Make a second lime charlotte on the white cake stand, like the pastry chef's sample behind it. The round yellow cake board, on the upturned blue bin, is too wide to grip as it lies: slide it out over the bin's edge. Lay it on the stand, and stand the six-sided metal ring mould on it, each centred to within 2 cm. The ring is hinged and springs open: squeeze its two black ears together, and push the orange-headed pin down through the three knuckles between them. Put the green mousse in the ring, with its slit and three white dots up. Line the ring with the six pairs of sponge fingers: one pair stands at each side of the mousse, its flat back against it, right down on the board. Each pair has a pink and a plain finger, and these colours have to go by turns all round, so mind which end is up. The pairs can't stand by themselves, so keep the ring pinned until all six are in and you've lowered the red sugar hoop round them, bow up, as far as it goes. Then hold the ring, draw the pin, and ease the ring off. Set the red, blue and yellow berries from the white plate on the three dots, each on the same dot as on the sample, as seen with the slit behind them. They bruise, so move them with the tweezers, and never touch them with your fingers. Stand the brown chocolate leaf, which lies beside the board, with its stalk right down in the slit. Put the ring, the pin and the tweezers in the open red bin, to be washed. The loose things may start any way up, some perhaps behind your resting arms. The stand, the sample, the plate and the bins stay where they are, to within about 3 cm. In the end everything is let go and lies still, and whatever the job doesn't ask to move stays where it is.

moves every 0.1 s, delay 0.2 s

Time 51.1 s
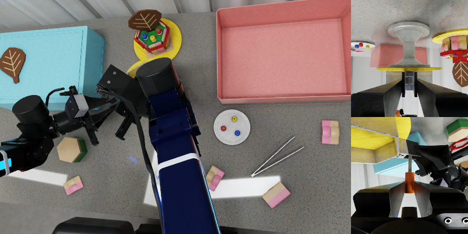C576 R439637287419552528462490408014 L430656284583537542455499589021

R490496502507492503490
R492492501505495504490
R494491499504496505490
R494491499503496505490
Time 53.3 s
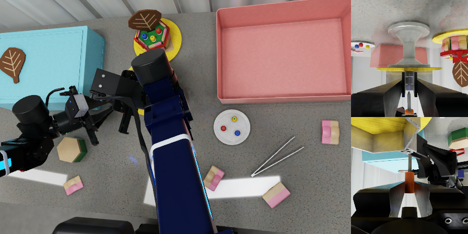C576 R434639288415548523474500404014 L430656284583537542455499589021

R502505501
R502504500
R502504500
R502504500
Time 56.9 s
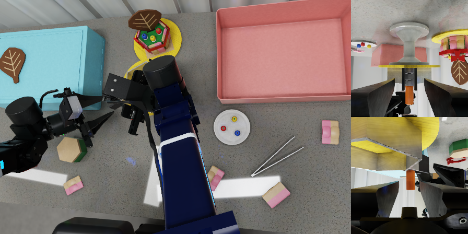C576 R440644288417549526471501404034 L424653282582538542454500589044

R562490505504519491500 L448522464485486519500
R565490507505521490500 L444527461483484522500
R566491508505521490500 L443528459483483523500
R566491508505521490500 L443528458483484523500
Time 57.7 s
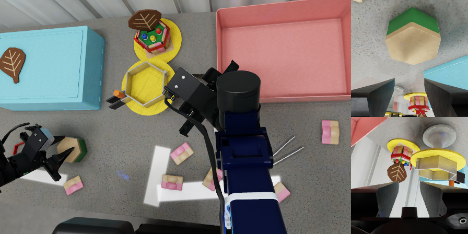C576 R484637291449560562435519427034 L389667257541581543427501568044

R511497501501503498500 L495506497
R504498500 L498503498
hold
R500498499
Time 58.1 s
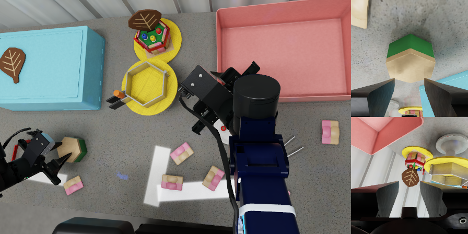C576 R492636292457561567430524433034 L384671254535584541424500565044

R500498499
hold
hold
hold
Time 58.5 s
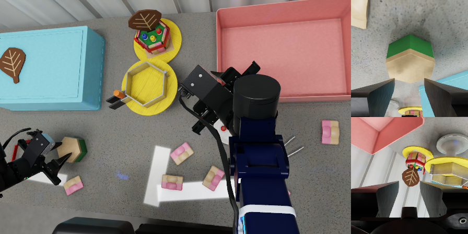C576 R492636292457560567430524433034 L384671254534585541424499565044

hold
hold
L500500500500501500539
L500500501500501500539
L500505501500501500525
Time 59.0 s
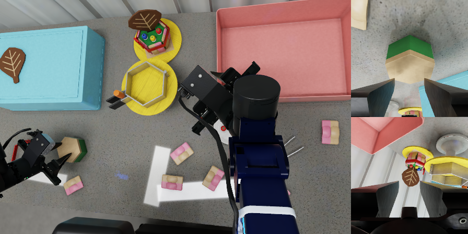C576 R492636292457560567430524433034 L384671254534585541425499566059

L500509500500500500506
L500510501
L500506501
L500505501
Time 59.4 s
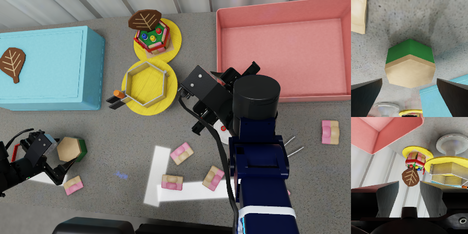C576 R492636291457560567430524433034 L384673254534585540425499566083

L500506501
L500508500
L500508501
L500507501
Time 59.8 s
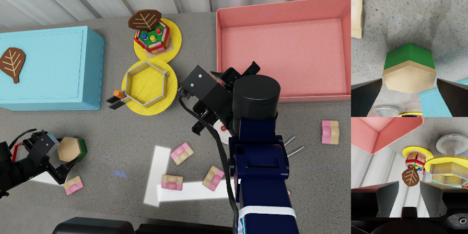C576 R492636292457560567430524433034 L384676254534585540425499566083

L500503501
hold
hold
hold
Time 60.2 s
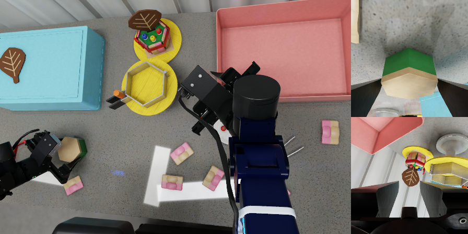C576 R492636291457560567430524433034 L384678254534585541425499566083

L500500500500500500460
L500500500500500500460
L500500500500500500460
L500500500500500500460
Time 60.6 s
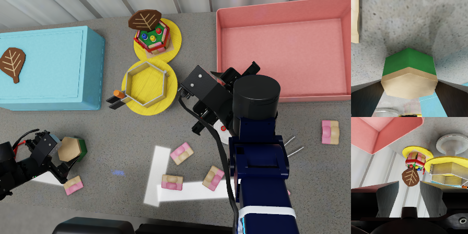C576 R492636291457560567430524433034 L384678254534585541425499566072

L500500500500500500460
hold
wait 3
R494502495493501505540 L500493500
R487504490487502509540 L500485500
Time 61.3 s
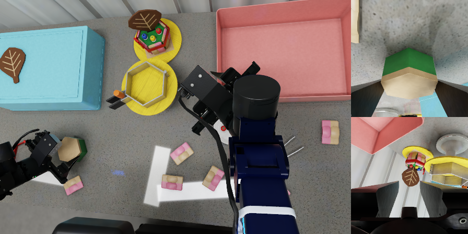C576 R492636291457560567430524433034 L384678254534585541425499566072

R476506479474504518534 L512467502510508502490
R468508470464505524515 L523454503520516505490
R465507463457505527506 L537454505532527509490
R465505461455505527500 L545457507539533511490
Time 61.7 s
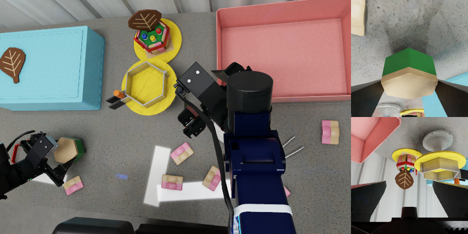C576 R484637286448568551425493434082 L387669253533583546430489571072

R466500461455506527500 L549459509543536512490
R467497461456506527500 L549458511546536512490
R469492463456506527500 L548459511547535512490
R470489465457506527500 L549459509548536513490
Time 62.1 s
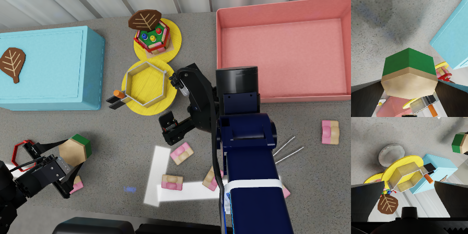C576 R472638272427566517434437459083 L404657253546562563468445577072

R474487471462505524500 L549461507548536513490
R477487477467505520500 L549463505548536513490
R483490485476503515500 L549467503548535513490
R488493490484502511500 L549469502548535513490
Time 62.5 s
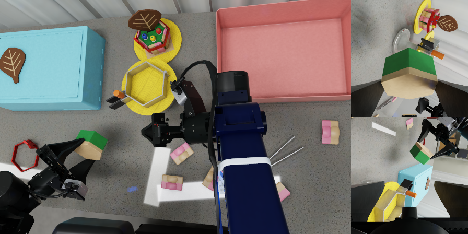C576 R462634261411544496455410501083 L421647255568536564508409542072

R494497495491501506500 L548474500547535513490
R497498498496501503500 L547478498546535514490
L541485496540531512490
L535491496534527510490
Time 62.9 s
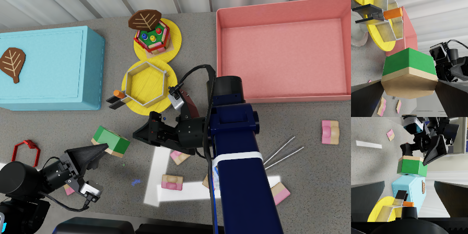C576 R459632259407536492463408514083 L439638257588517543529407478072

L524496496524519507490
L516496496517513505490
L508498497509507502490
L503497498504503500490
